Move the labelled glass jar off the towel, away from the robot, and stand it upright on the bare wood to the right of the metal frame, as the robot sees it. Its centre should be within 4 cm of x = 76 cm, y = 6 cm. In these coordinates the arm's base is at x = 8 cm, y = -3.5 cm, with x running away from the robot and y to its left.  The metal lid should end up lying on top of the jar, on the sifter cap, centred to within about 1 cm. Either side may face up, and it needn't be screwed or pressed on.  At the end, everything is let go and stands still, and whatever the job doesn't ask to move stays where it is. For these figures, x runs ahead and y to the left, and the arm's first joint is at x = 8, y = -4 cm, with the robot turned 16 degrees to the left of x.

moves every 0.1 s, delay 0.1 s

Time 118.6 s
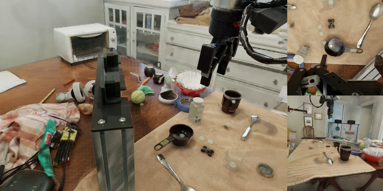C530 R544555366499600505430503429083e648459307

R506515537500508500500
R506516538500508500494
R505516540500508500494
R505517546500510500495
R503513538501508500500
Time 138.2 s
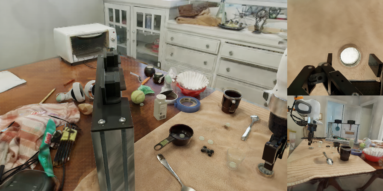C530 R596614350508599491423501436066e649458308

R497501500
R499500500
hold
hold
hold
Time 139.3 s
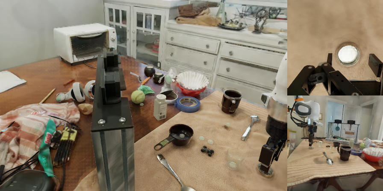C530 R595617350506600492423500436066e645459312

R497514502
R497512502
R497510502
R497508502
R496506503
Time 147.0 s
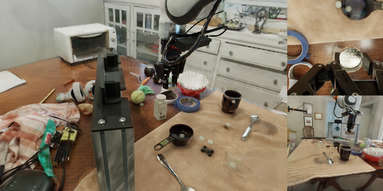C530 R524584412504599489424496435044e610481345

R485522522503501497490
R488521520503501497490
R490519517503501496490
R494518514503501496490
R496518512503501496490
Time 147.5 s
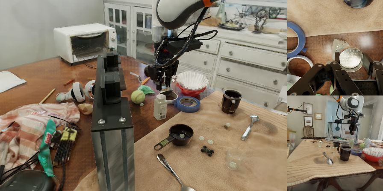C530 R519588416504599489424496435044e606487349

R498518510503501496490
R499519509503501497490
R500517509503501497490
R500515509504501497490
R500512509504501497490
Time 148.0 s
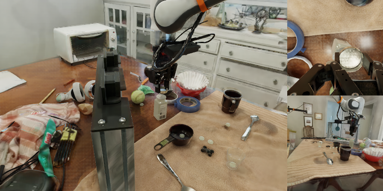C530 R519591416505599488424496436044e604489351

R499510509504501497490
R499510510504501497490
R499510510504501497490
R499510508504501498490
R498507505503501499490
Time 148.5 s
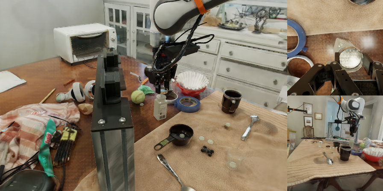C530 R520593418507599490424499436044e604490351

R497504502
R497500501
R498498501
R500498501
hold
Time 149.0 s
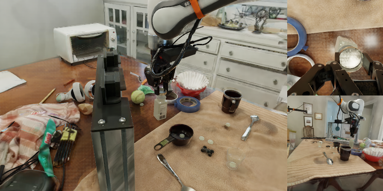C530 R518594418507599492423500436044e603491351

hold
R502500499
R502500498
R502500498
R502500498
R502500498
R502503496
R502506495
R502507495
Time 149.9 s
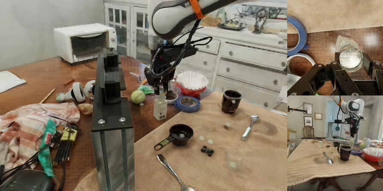C530 R519595419507599492423500436044e603491351

R502507496
R501505497
R500503497
R500502498
R499502498
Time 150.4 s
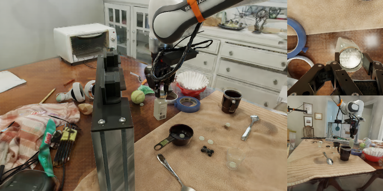C530 R519597418507599492423500436044e603491351

R499502498
R499502498
R499501499
hold
R499501499500500500526
R499501499500500500526
R499501499500500500526
R499501499500500500519
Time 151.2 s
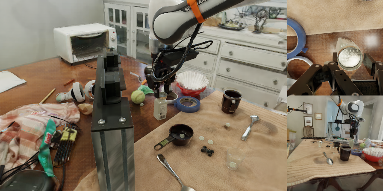C530 R519597418507599492423500436059e603491351

R499500499500500500510
hold
hold
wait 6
R499490501500500500504
R499480502
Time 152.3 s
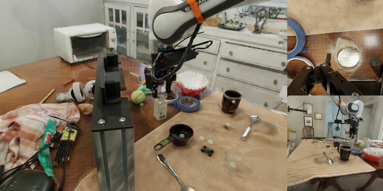C530 R519597418507599492423500436070e603490351

R497461503500500500512
R498444503499500499509
R499436502499500498514
R500435502498500498506
R501455500498500498505
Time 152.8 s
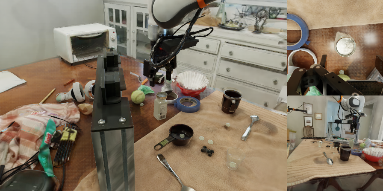C530 R517581420506600493423500436089e604489350

R502475499
R502491498
R503498497
R503499497
R501499499
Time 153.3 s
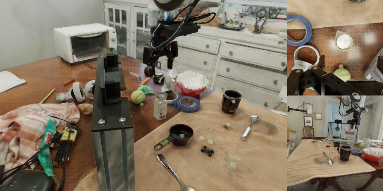C530 R518575419507599492423500436089e605487349

hold
R498499501
hold
hold
hold
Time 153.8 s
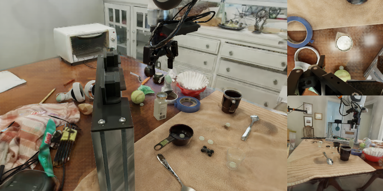C530 R517575420508599491423500436089e604488350

hold
hold
hold
hold
hold
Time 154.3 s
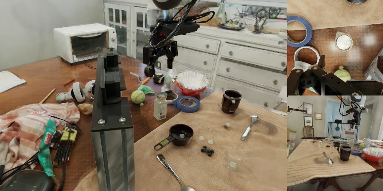C530 R517575420508599492423500436089e604488350

hold
hold
hold
hold
hold
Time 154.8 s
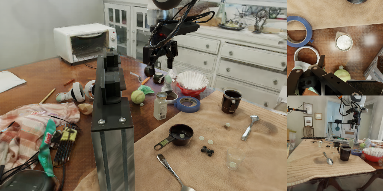C530 R517575420508599492423500436089e604488350

hold
hold
hold
hold
hold
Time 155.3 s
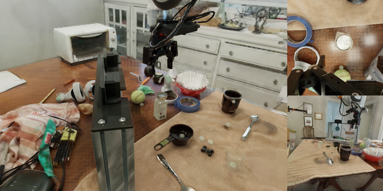C530 R517575420508599492423500436089e604488350

done
